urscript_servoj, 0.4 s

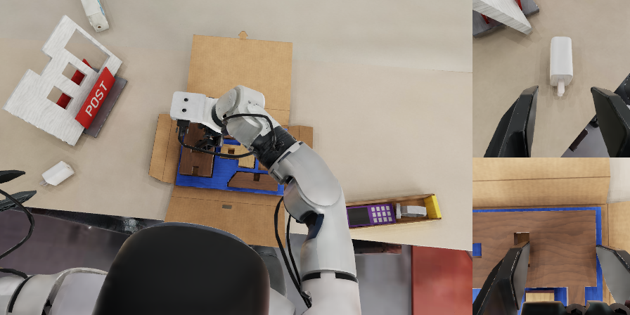R joints -84 -9 61 41 21 39 58, 311 96 42, -6 45 -89, 100 9 -2, 55. L joints 14 78 1 61 -61 -30 -92, 141 400 63, 57 -50 -65, -66 -75 0, 42. Camera 83 -21 684, 29 6 -96, 19 -98 0
servoj([-1.4679, -0.1575, 1.0725, 0.7174, 0.3718, 0.6759, 1.0043]) # right
rq_move(81) # right
servoj([0.2509, 1.3675, 0.0124, 1.0640, -1.0594, -0.5275, -1.6074]) # left
rq_move(121) # left

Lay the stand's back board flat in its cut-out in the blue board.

servoj([-1.4605, -0.1236, 1.0900, 0.7654, 0.3515, 0.6408, 0.9901]) # right
rq_move(153) # right
rq_move(123) # left
